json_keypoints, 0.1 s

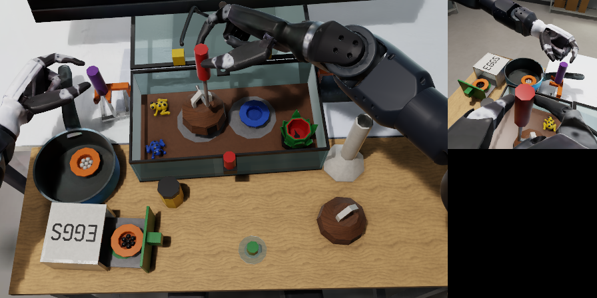R 566 42 272, -31 85 -43, 94 35 3, 20, tips 15 98 169, 16 135 185, 0 93 117, -19 97 120, -36 103 117. L 603 252 180, 30 -94 -12, 95 31 -2, 38, tips -4 90 165, -3 147 176, 10 97 112, 24 100 112, 41 104 109. Camera 148 -4 874, 40 2 -91, -2 -100 -4
{"right": {"points": [602.5, -60.0, 323.5, 547.1, 35.0, 271.4, 584.4, 49.0, 272.7], "thumb": [15.4, 97.5, 169.3], "index": [16.4, 135.1, 185.0], "middle": [-0.1, 92.6, 117.1], "ring": [-18.6, 97.1, 119.6], "little": [-35.9, 103.2, 116.6]}, "left": {"points": [566.5, 364.9, 195.3, 630.5, 260.5, 179.8, 575.3, 242.6, 181.0], "thumb": [-3.8, 90.2, 164.6], "index": [-2.9, 146.5, 176.1], "middle": [9.7, 96.6, 112.5], "ring": [24.4, 100.2, 112.1], "little": [41.2, 103.9, 108.6]}}

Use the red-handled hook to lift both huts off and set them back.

{"right": {"points": [602.4, -58.8, 316.7, 556.2, 39.5, 264.7, 574.9, 46.6, 265.3], "thumb": [15.4, 97.2, 169.4], "index": [16.4, 134.3, 184.8], "middle": [0.0, 92.6, 117.0]}, "left": {"points": [565.8, 369.2, 199.9, 633.0, 266.0, 183.3, 571.5, 246.1, 184.2], "thumb": [-3.8, 90.3, 164.6], "index": [-2.9, 146.4, 176.1]}}
